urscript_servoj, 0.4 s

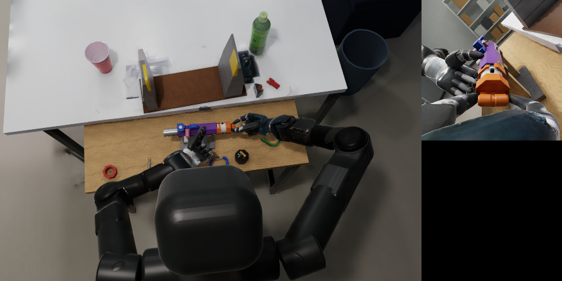R joints -70 -50 102 5 99 9 -5, 443 -120 64, -3 99 -10, 72 -5 -69, 31, tips -20 94 157, -25 148 172, -25 101 110, -42 106 103, -57 111 98. L joints -42 19 -58 -14 -121 -15 71, 445 -21 65, 85 -53 0, 3 4 -100, 41, tips 7 89 166, 4 142 182, 26 102 112, 42 102 104, 58 110 101. Camera 7 -12 1219, 32 -2 -95, -11 -99 -1
servoj([-1.2145, -0.8767, 1.7797, 0.0873, 1.7214, 0.1529, -0.0914]) # right
rq_move(148) # right
set_thumb([-0.020, 0.094, 0.157]) # right
set_index([-0.025, 0.148, 0.172]) # right
set_middle([-0.025, 0.101, 0.110]) # right
set_ring([-0.042, 0.106, 0.103]) # right
set_little([-0.057, 0.111, 0.098]) # right
servoj([-0.7289, 0.3342, -1.0108, -0.2407, -2.1176, -0.2633, 1.2316]) # left
rq_move(116) # left
set_thumb([0.007, 0.089, 0.166]) # left
set_index([0.004, 0.142, 0.182]) # left
set_middle([0.026, 0.102, 0.112]) # left
set_ring([0.042, 0.102, 0.104]) # left
set_little([0.058, 0.110, 0.101]) # left

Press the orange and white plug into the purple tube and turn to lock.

servoj([-1.2219, -0.8476, 1.7784, 0.0790, 1.7384, 0.1541, -0.1255]) # right
rq_move(255) # right
servoj([-0.7277, 0.3321, -1.0116, -0.2373, -2.1159, -0.2618, 1.2286]) # left
rq_move(255) # left
